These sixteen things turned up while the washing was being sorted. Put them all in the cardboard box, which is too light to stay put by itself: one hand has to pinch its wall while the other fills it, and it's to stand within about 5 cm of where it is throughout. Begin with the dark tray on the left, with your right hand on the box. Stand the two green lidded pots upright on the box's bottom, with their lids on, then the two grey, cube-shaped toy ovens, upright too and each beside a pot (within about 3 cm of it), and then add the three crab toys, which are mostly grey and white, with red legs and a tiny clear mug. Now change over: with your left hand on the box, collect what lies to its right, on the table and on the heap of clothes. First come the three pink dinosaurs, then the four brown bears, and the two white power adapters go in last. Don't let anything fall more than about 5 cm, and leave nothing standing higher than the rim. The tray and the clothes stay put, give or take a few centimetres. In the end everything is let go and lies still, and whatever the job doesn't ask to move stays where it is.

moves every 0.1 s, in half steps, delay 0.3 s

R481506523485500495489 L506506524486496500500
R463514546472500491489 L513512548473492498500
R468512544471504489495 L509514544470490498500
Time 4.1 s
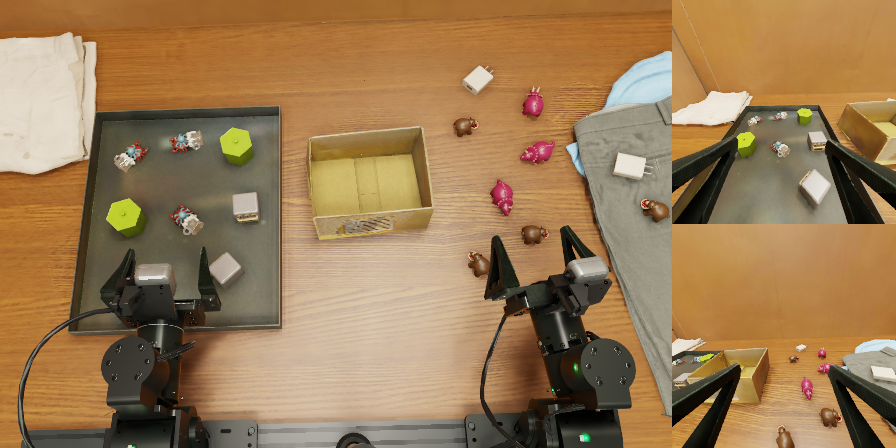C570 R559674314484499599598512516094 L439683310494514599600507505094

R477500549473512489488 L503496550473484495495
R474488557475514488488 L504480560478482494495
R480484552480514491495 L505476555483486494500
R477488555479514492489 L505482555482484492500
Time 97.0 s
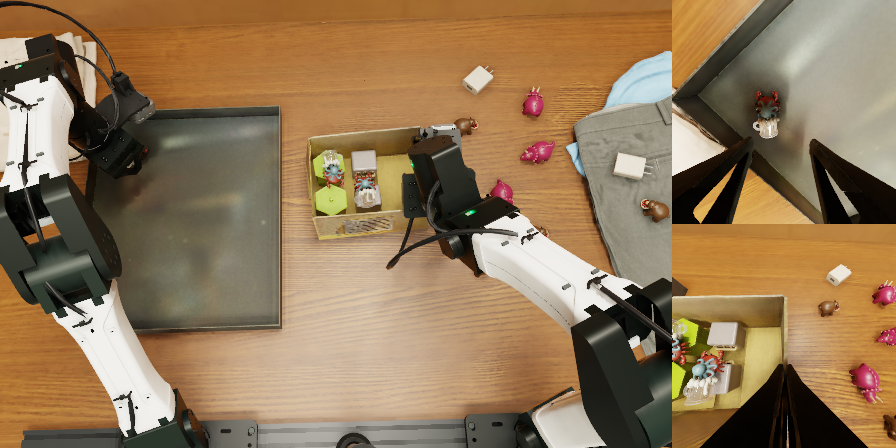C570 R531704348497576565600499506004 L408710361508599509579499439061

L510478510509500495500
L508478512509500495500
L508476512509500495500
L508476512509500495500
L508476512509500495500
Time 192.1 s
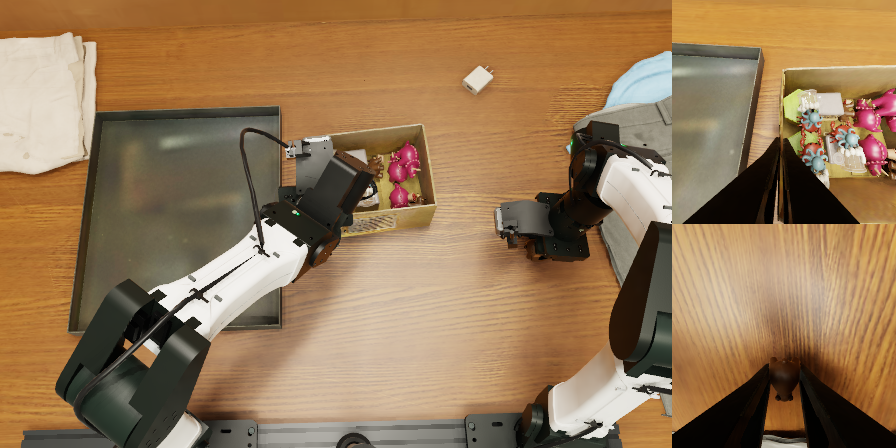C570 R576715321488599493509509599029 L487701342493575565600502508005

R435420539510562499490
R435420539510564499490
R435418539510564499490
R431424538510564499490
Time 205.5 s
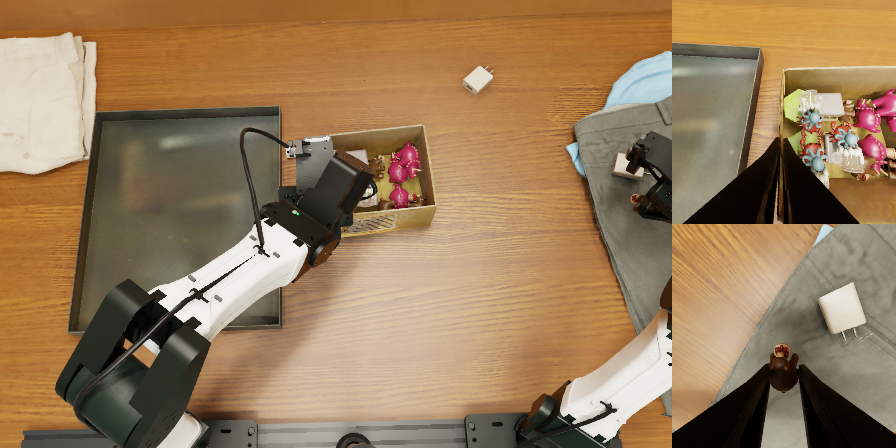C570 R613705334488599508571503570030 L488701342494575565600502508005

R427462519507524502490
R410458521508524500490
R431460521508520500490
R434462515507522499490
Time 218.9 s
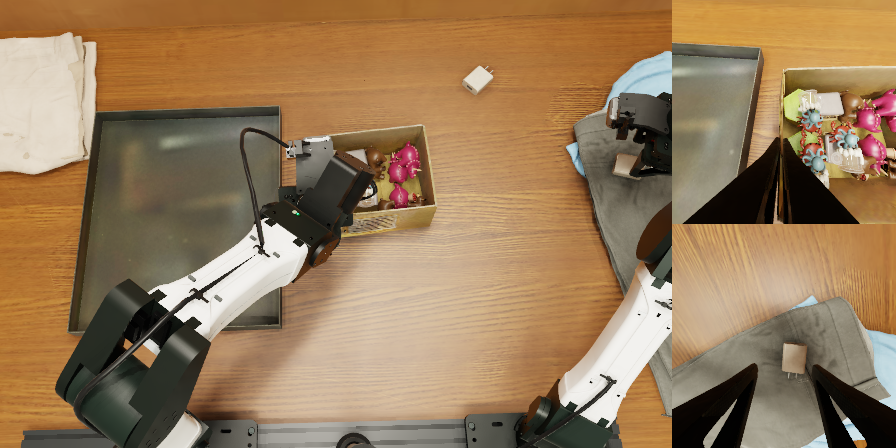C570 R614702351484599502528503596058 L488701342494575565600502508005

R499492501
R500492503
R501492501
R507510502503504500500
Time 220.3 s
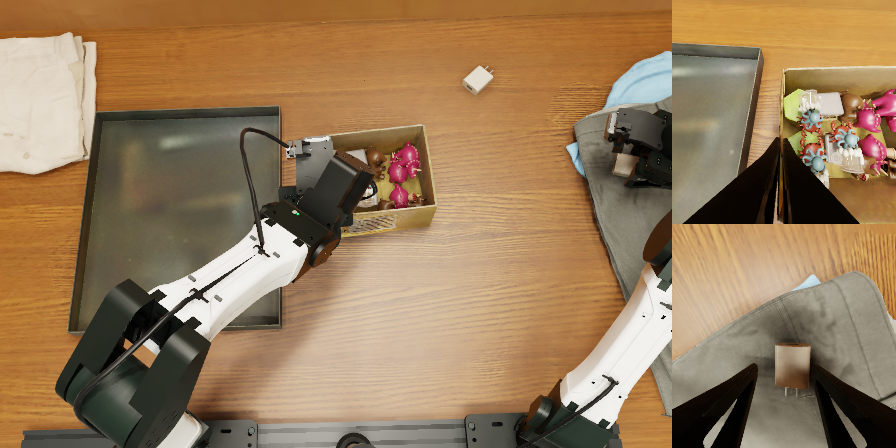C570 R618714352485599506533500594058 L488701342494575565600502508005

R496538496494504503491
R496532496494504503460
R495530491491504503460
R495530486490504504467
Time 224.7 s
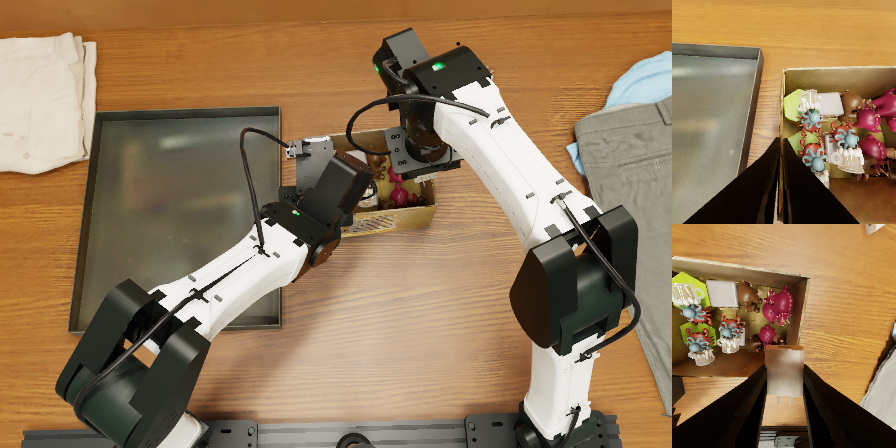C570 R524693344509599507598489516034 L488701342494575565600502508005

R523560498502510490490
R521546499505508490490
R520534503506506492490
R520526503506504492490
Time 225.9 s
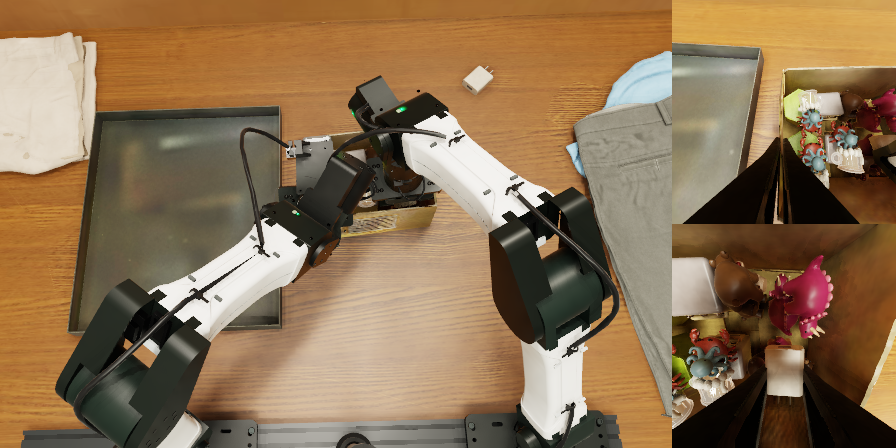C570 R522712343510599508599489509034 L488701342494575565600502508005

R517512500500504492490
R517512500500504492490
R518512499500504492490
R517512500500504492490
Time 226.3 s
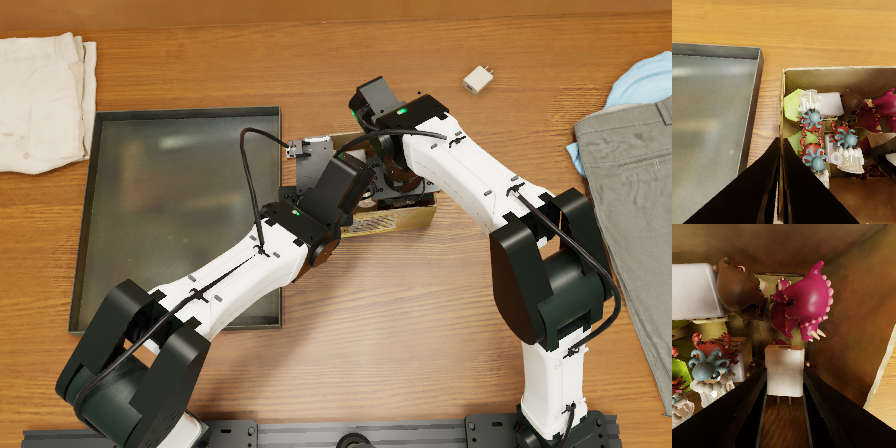C570 R522712343510599509599490509034 L488701342494575565600502508005

R517512500500504492490
R517512500500504492490
R518512499499504490490
R518512499499504490490
R516510499500504492490
R513506499500504492490
R513504499500504492508
R510502499500504492500
R507500499500504492514
R506498500500502492512
R504498502500502492506
R501498504502502493500
R498468504503502494500
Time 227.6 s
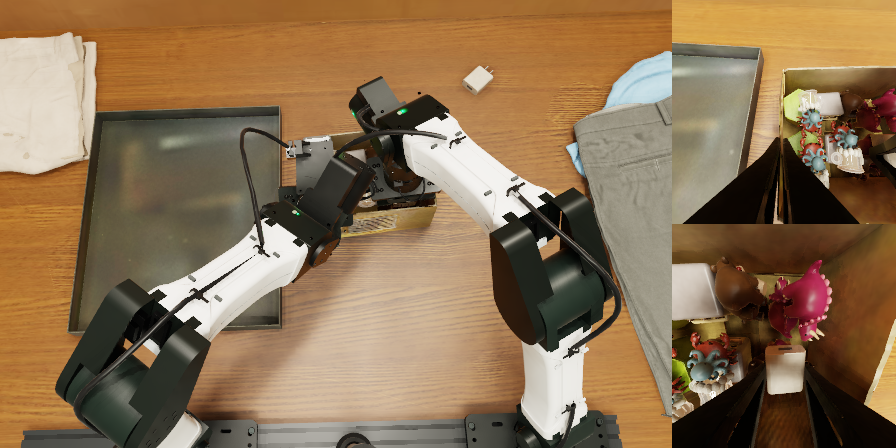C570 R523712343511599509599489508046 L488701342494575565600502508005

R496440501503502494500
R492400515507502496500
R489372532510502499500
R505378567520510503500
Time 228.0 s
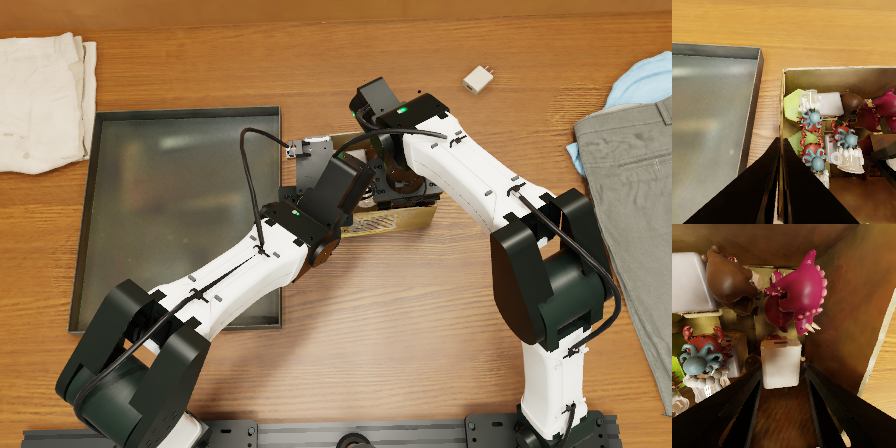C570 R524711341513599506599487508046 L488701342494575565600502508005

R526406591524518508500
R550458593520526506500
R557490587518528505500
R550502576517526506500
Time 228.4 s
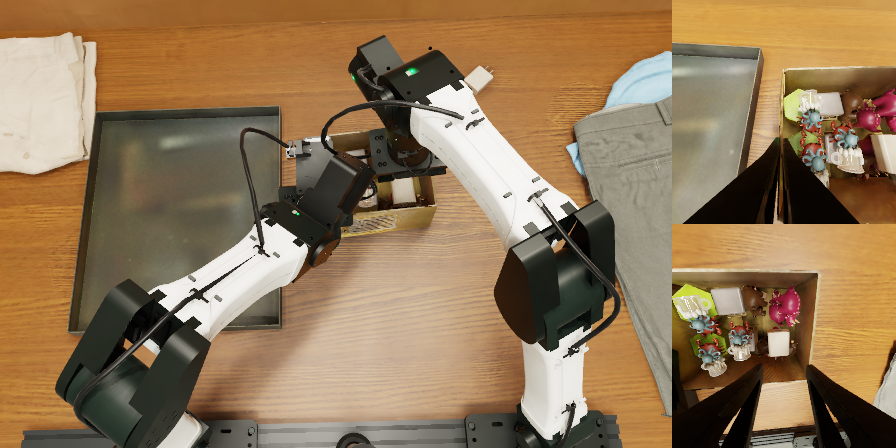C570 R524690348510599511599490504046 L488701342494575565600502508005

R544498579520526506500
R544494579521528508500
R544496579521528508500
R544502579520528506500
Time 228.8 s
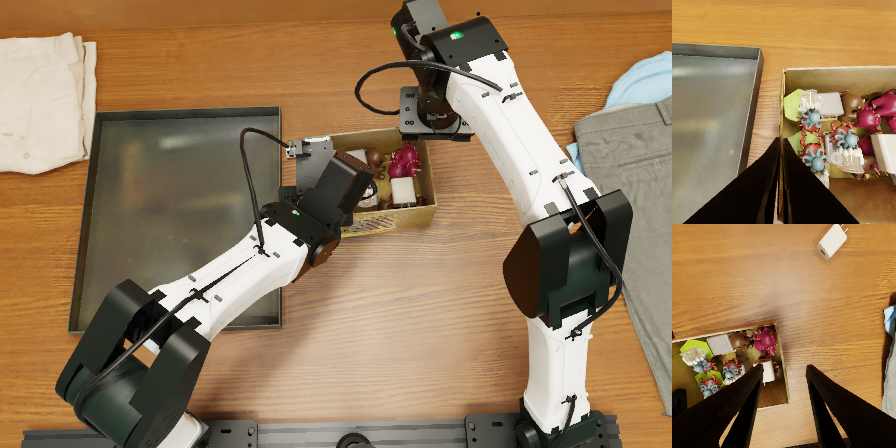C570 R534689362508598518599494489046 L488701342494575565600502508005

R544506579521528505500
R544510579521528505500
R531506556514522503500
R532510555516522502508
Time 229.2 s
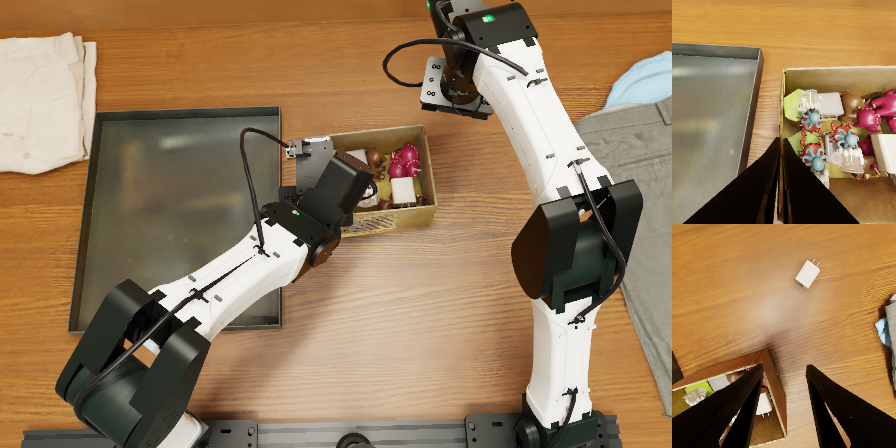C570 R542690375507596528597500475046 L488701342494575565600502508005

R535516566521522502508
R545524573521524502500
R541526549513520499500
R540532548511520498506
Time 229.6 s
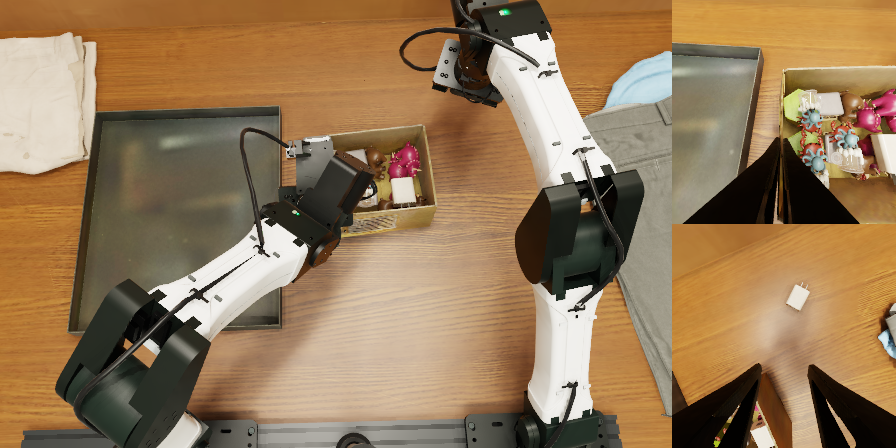C570 R547692385507593537594507465053 L488701342494575565600502508005

R538530558517522498506
R542538559516522499500
R540538545511520498500
R530536535509520497500
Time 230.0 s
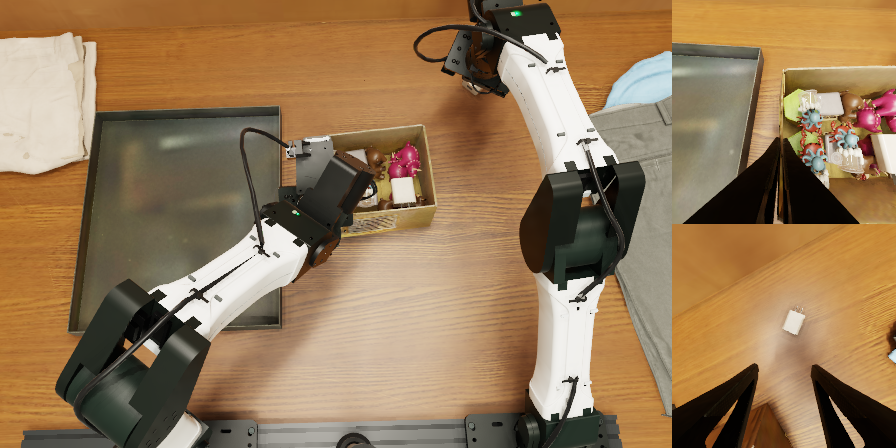C570 R553696394509589544590512458059 L488701342494575565600502508005

R520530530507518496500
R515534524504518496500
R515534524504518496500
R513520526507516496500
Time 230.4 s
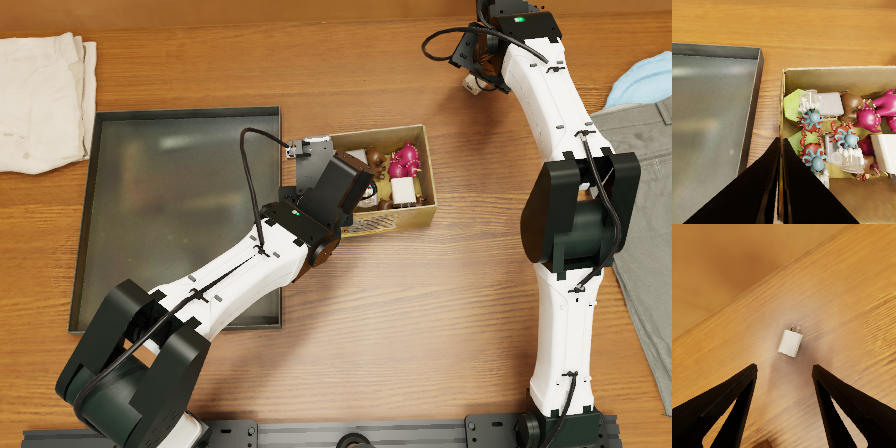C570 R558702400512587547586515451059 L488701342494575565600502508005

R512508524509514497500
R511502523509514497500
R511504523509512497500
R513508523509512497500
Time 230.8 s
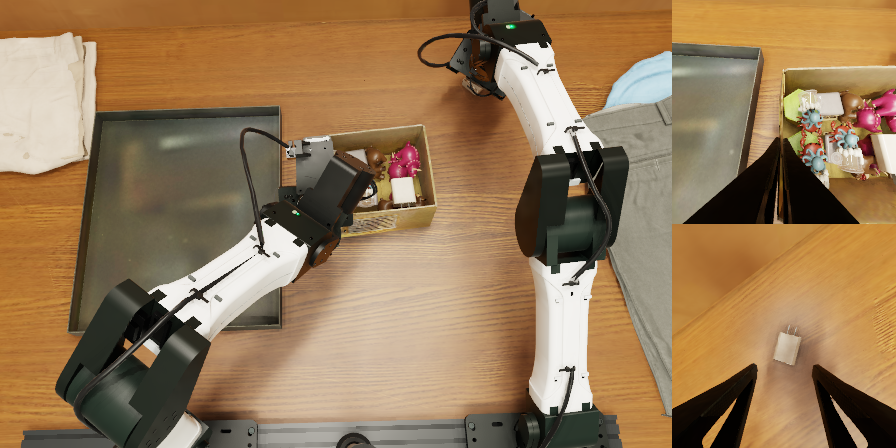C570 R559709401515588546583514447059 L488701342494575565600502508005

R512510522507512496500
R512508516504510496500
R508502514504508496500
R508494514506508497500
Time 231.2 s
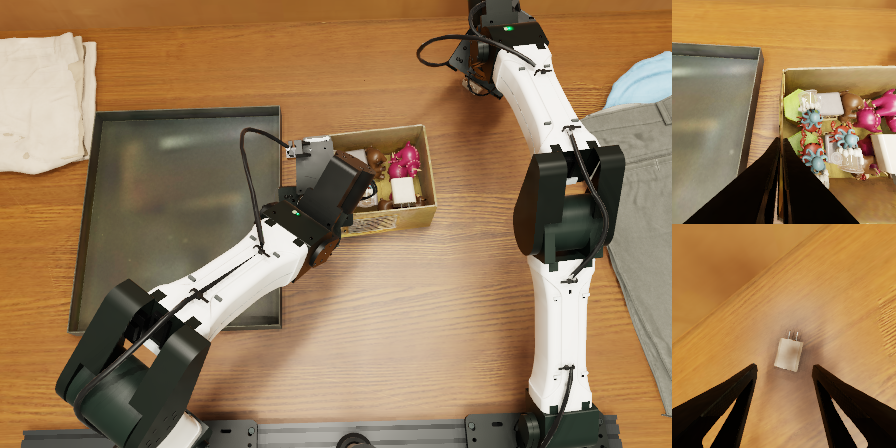C570 R560710403516587547582515444059 L488701342494575565600502508005

R508490514507506496500
R508492514506506497500
R508494512504506496500
R507494510504506496500
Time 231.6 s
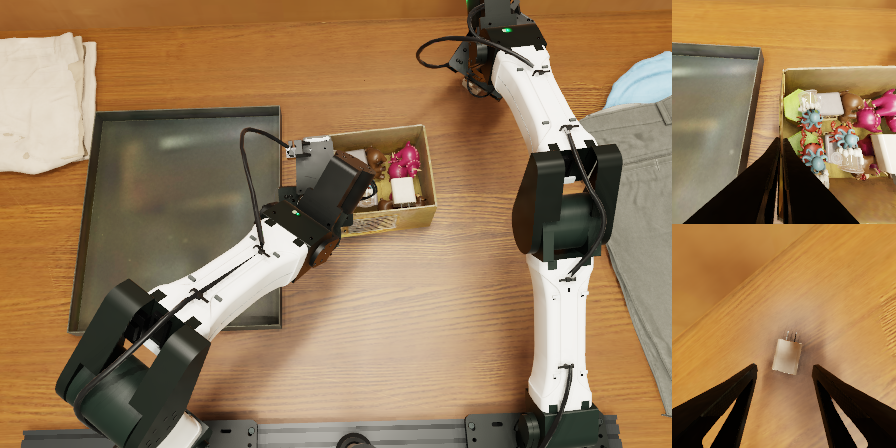C570 R560711404516587547581515443059 L488701342494575565600502508005

R507494510504506496500
R507494510504506496500
R507494510504506496500
R507494510504506496500
R505496509503504497500
R503498506
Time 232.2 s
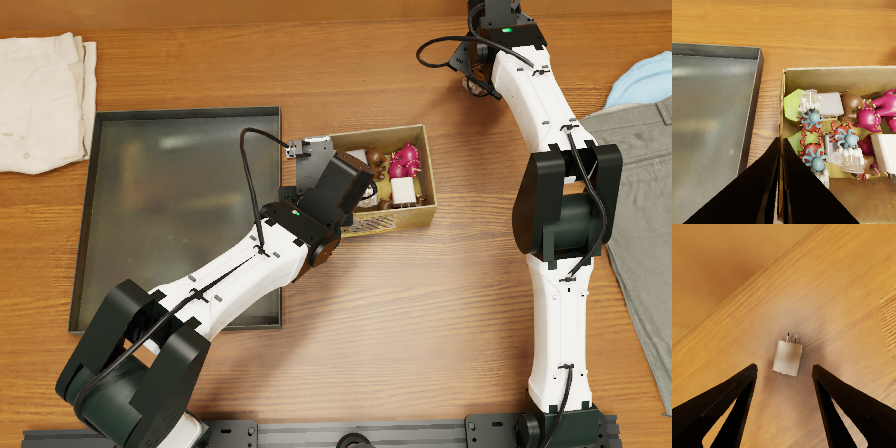C570 R561711404517586547581515443059 L488701342494575565600502508005

hold
hold
hold
hold
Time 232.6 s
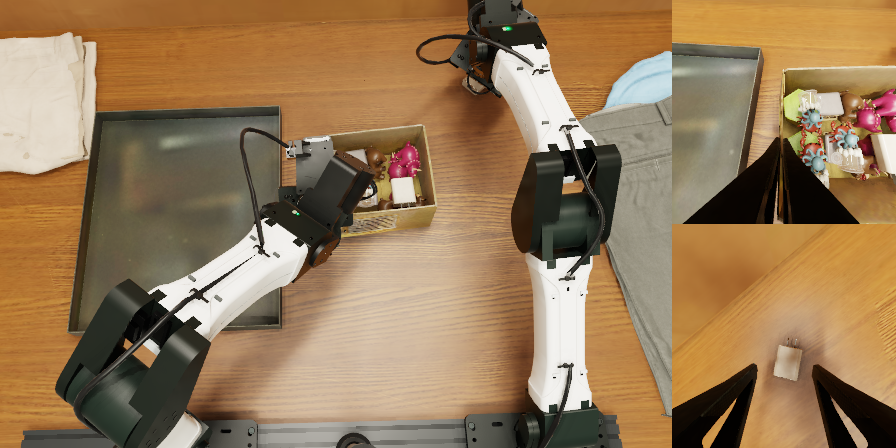C570 R561710405519585549580516442059 L488701342494575565600502508005

hold
hold
hold
hold
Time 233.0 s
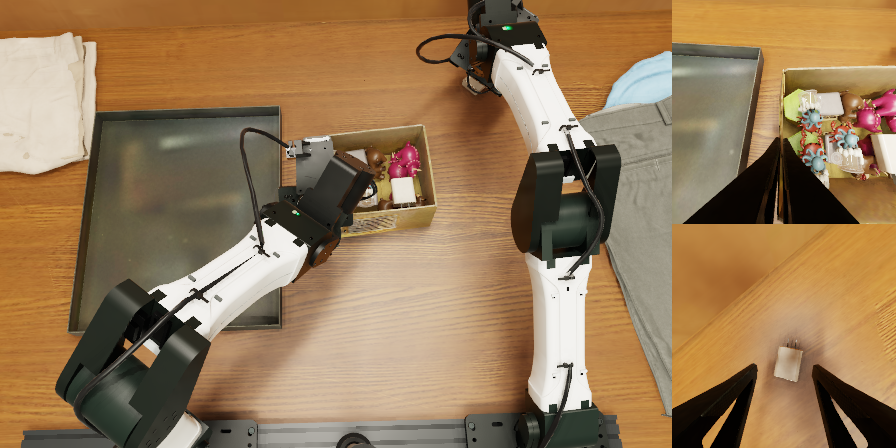C570 R561710405519585549580515442059 L488701342494575565600502508005

hold
R499520496503512494500
R497540494506522489500
R499562487506530486500
R494574479502530484500
R488568481498520489500
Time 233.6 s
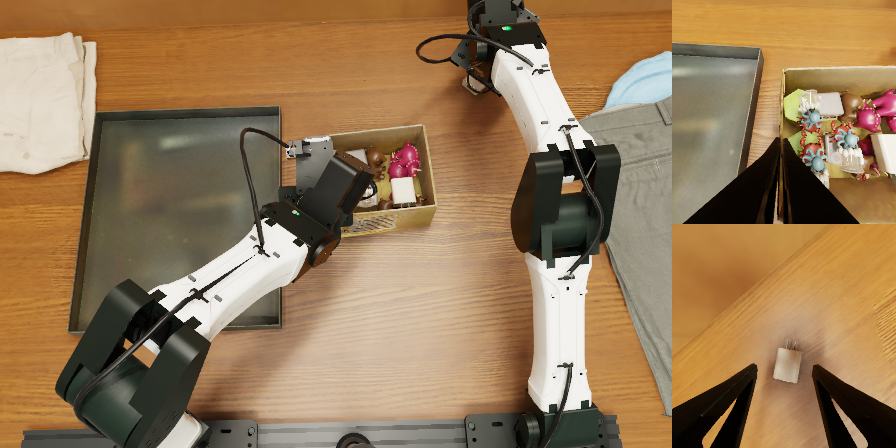C570 R563710406522584550578516439059 L488701342494575565600502508005

R490556487499512493500
R495544494500506497500
R495540494
R492544491497500497490
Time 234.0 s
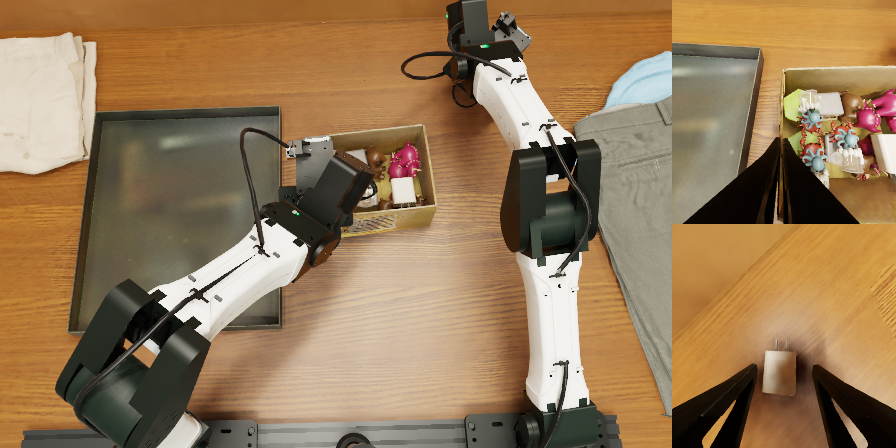C570 R563721405534581548570512429059 L488701342494575565600502508005

R492548488496500498490
R491546484493498498460
R488546481492498500460
R488544481490498501466
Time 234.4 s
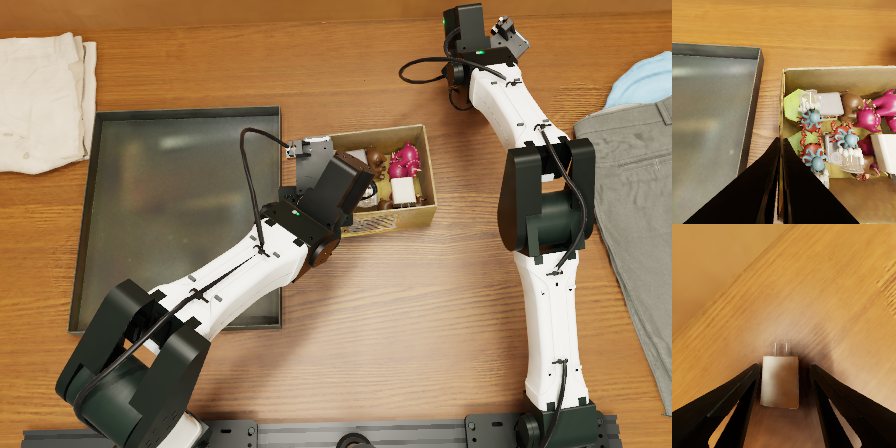C570 R564722407535579550568514428052 L488701342494575565600502508005

R488544481490496501466
R488544481490496501466
R488500476489494500490
R487456471489490500490
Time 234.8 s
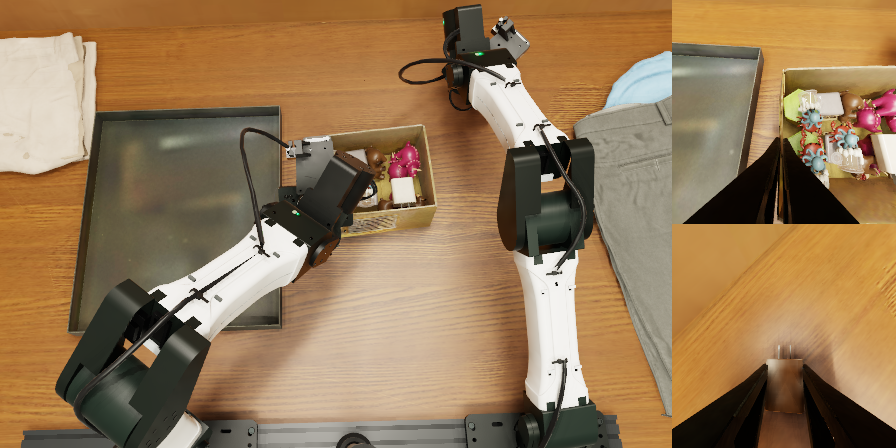C570 R564722407536579550568515428034 L488701342494575565600502508005

R476418457486480500490
R463380455492472500490
R445354453499460501490
R447372470506466503490
R436382459503462503490
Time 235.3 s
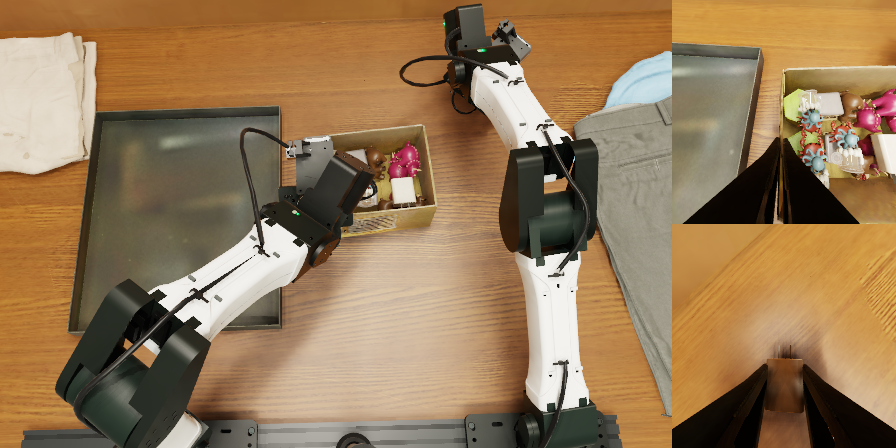C570 R564719400536583542571505429034 L488701342494575565600502508005

R430404437494456500490
R420406416490450498490
R415410418494450500490
R419422423499452501490
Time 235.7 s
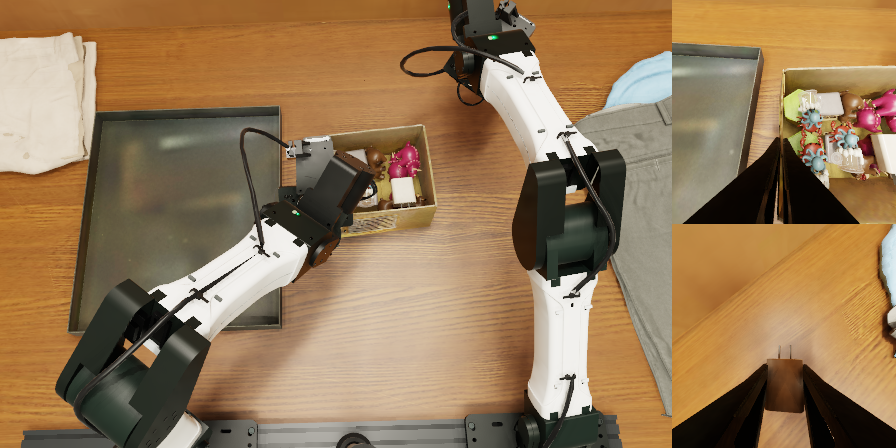C570 R558703393529584546580505441034 L488701342494575565600502508005

R426444424497456500490
R429466422496458498490
R427472420496460498490
R429472422499460499490
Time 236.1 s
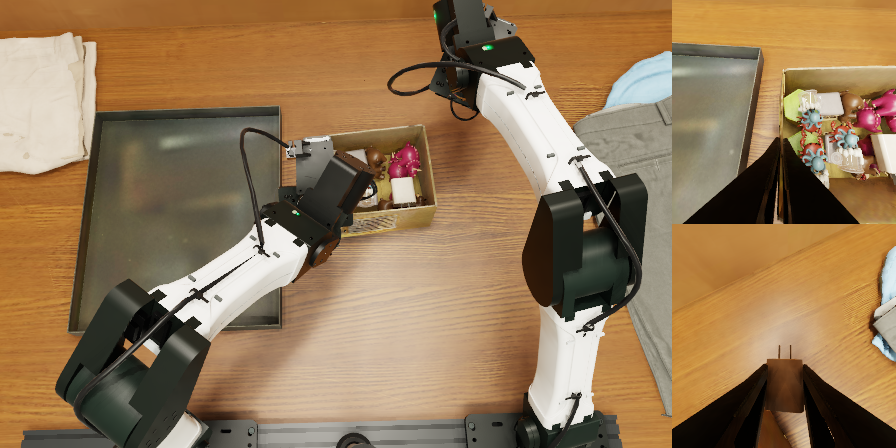C570 R548694381520586547591501459034 L488701342494575565600502508005

R430470423500462500490
R432470422501462501490
R432472422501462501490
R430476420500462500490
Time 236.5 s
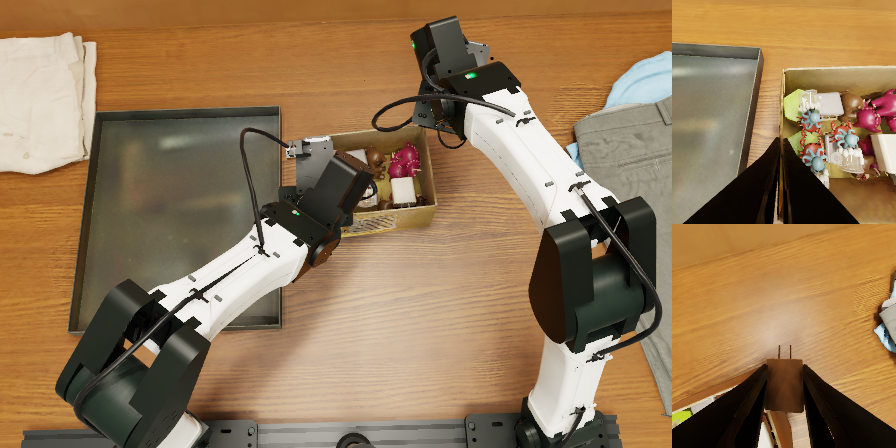C570 R538694369515588546597497475034 L488701342494575565600502508005

R432480419500462500490
R434484419500464500490
R455512435500470500490
R475534453501476501490
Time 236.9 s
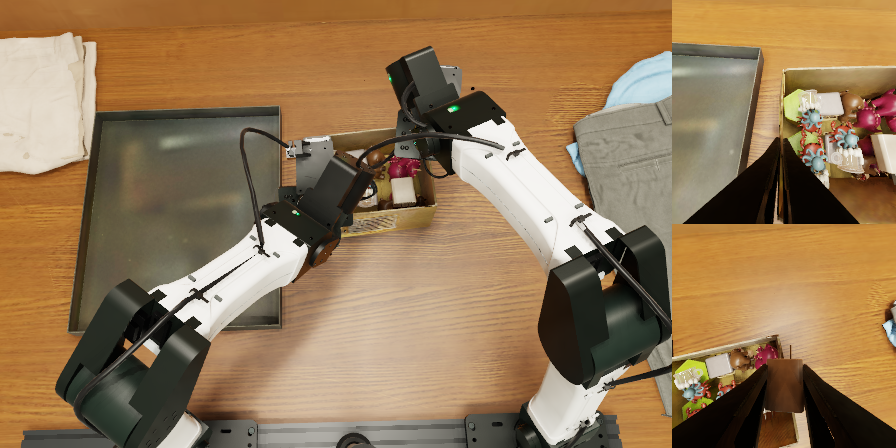C570 R529693357509588546599494491034 L488701342494575565600502508005

R491544462499482501490
R497542467499484501490
R494528476501488504490
R495522480501490504490
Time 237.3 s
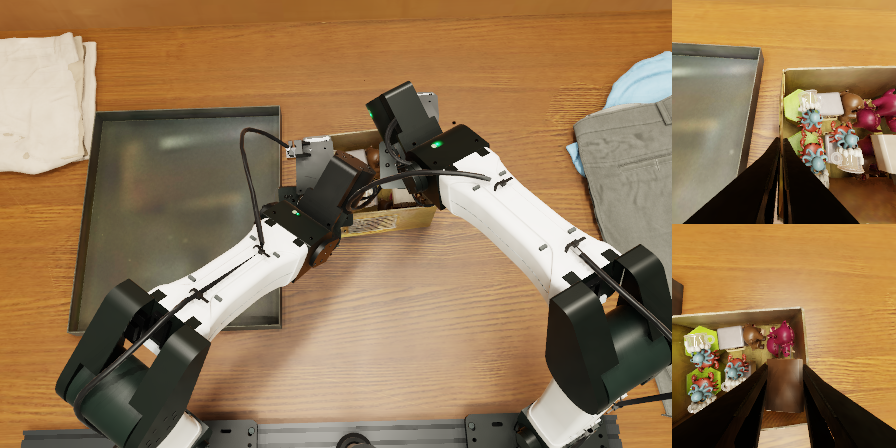C570 R525699349507589545600492501034 L488701342494575565600502508005

R495516483501490504490
R493514484501492504490
R496514481501492504490
R499516482500492503490
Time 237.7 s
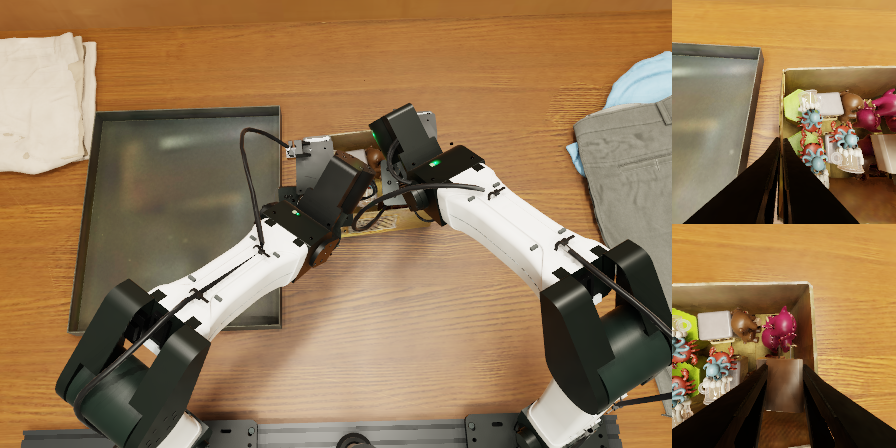C570 R526705348505589546600492503034 L488701342494575565600502508005

R501516480499494501490
R502518479497494500490
R503522477496494498490
R505522476496494498490
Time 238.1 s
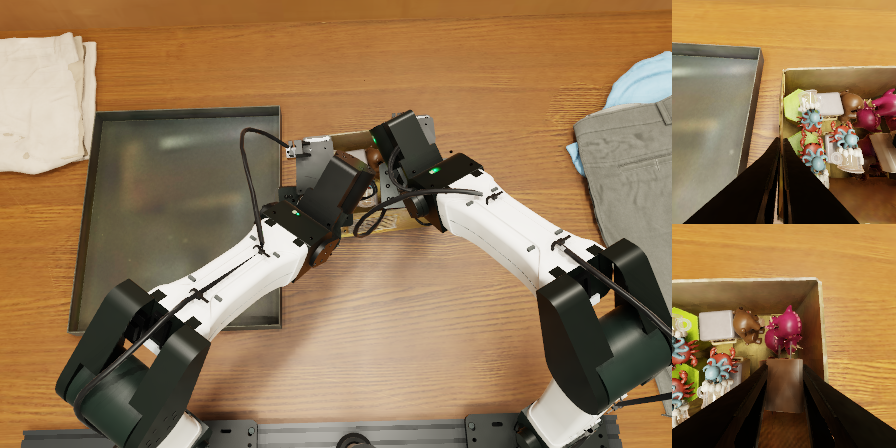C570 R525707348503588548600495504034 L488701342494575565600502508005

R505522476494494497490
R506522475494494497490
R506522475493494498490
R506522475492494497490
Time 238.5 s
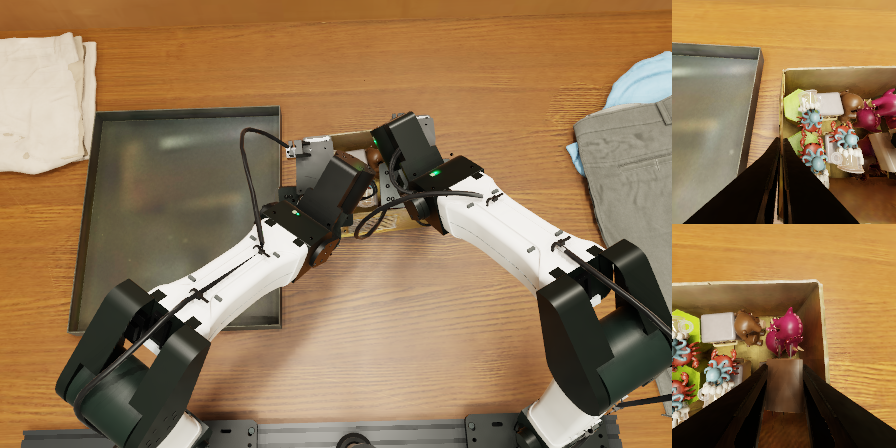C570 R524707349502587549600495504034 L488701342494575565600502508005

R506522475492494497490
R505520476492494497490
R505520476492494497490
R506522475492494497490
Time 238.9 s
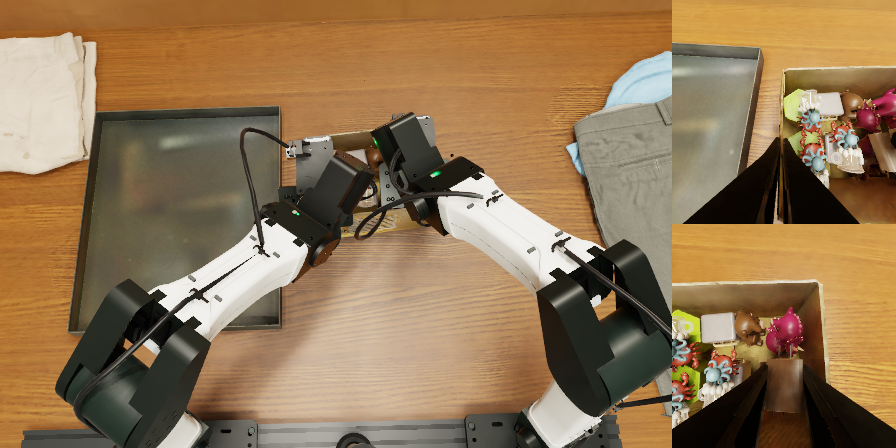C570 R524707349502587549600495504034 L488701342494575565600502508005

R505520476492494497490
R505520476492494497490
R505520476492494497490
R505520476492494497490
R505520476492494497490
R505520476493494498490
R503520477493494498490
R505520476493496498490
R505520479493496498490
R505520479492496497490
R505520479492496497490
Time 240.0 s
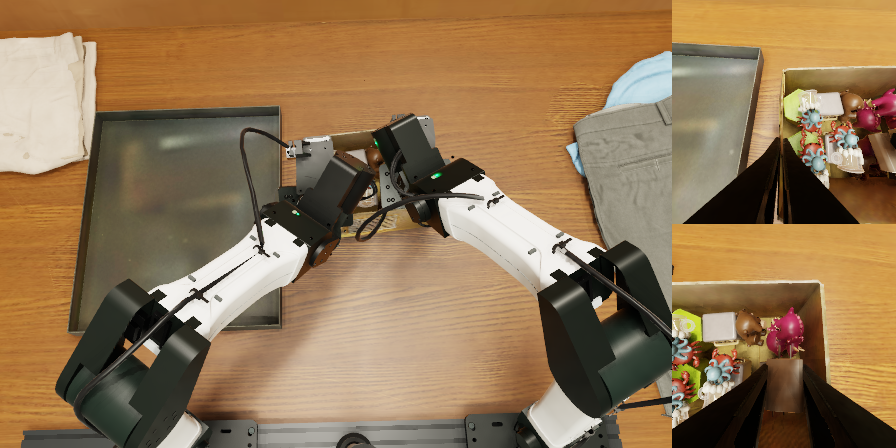C570 R524707349501587550600496505034 L488701342494575565600502508005

R505520479492496497490
R505516482492496497490
R503512483492496497490
R503508486492496497508
R503506489493496498500
R502502493494498497514
R502498496494498497512
R506500497496500496507
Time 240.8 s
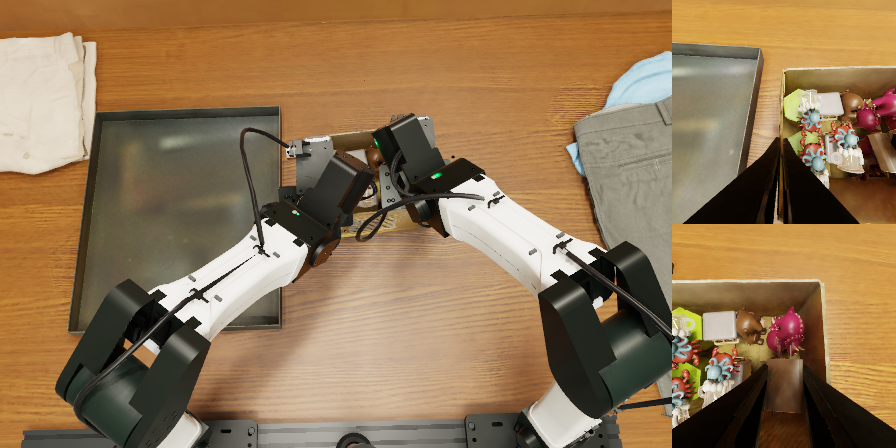C570 R524707348501587549600495506034 L488701342494575565600502508005

R510500505 L496500501
R509474497 L496492501501500501517
R509446492 L496484501501500501517
R508410506 L498454504501500501525
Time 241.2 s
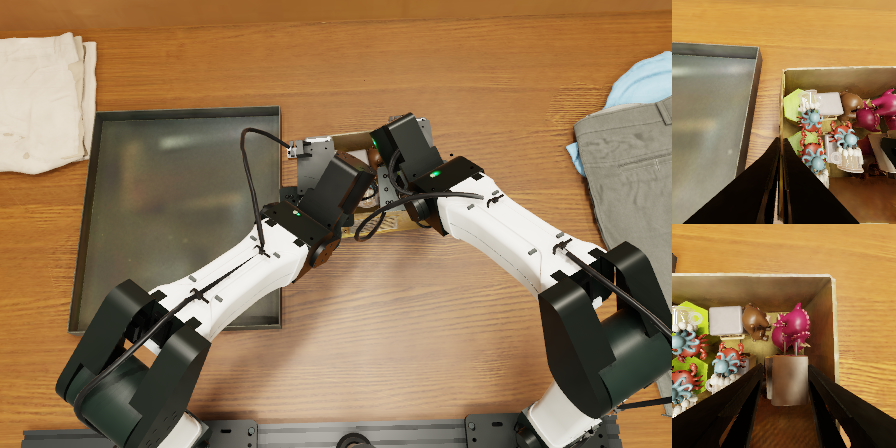C570 R523707347500588547600496508046 L488701342494576565600501507005

R502372526511502503500 L504424507500500500514
R516368534517502509511 L508400512503502497521
R536384532517502512511 L507398510504502496515
R549410517510500510505 L503412503502502496507
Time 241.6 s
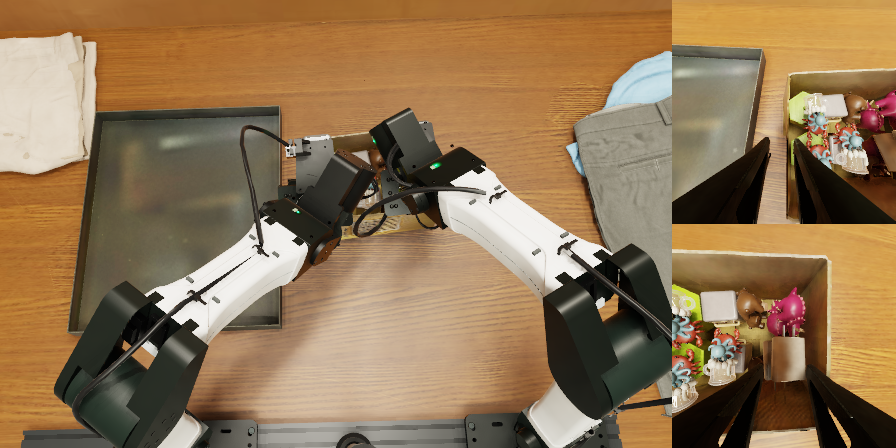C570 R526702343505592538599491508046 L487697342492576564600504508033

R532430511508498512500 L501438501
R524438508508494512513 L496458493500502497522
R521442505508494512513 L492472483499502499522
R521444505510496513506 L488478478499502499510
